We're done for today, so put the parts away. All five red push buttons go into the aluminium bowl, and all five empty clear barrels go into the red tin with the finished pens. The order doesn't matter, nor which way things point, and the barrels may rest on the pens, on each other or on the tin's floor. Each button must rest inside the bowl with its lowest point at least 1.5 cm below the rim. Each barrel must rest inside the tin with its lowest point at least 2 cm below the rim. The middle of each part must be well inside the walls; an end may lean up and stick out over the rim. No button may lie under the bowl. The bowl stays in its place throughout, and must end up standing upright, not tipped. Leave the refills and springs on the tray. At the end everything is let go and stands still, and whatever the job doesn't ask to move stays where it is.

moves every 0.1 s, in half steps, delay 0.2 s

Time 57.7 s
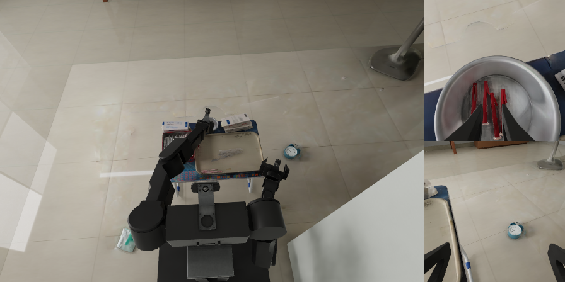C558 R583805408534530589593501464099e561805290 L488817480516574565597501474019e445750387

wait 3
L500478500
L500458500
L500432494500500500500
L480420493498496502500
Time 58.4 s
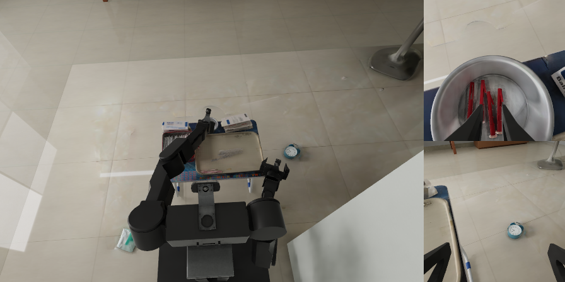C558 R583805408534530589593501464099e561805290 L490816479516575564597500475019e444750387

L471430476496490504500
L468446458492482506500
L486472461494490504500
L486488459492490504500
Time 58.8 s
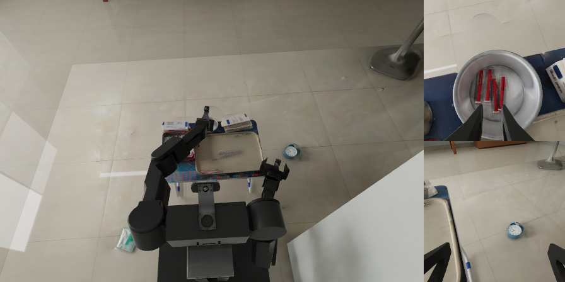C558 R583805408534530589593501464099e561805290 L486808473509580560599501484019e436749388

L469506444486480507500
L468508456492488508500
L468518454488488507500
L461522446483478509500
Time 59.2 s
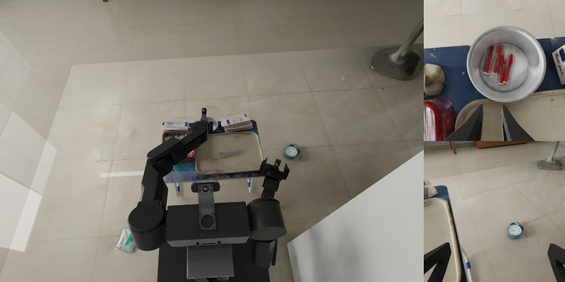C558 R583805408534530589593501464099e561805290 L483805464501585553600500496019e431749387

L472516462489486509500e490514493
L476522469489488509500e498516494
L474528467486482505500
L477522473488484505500
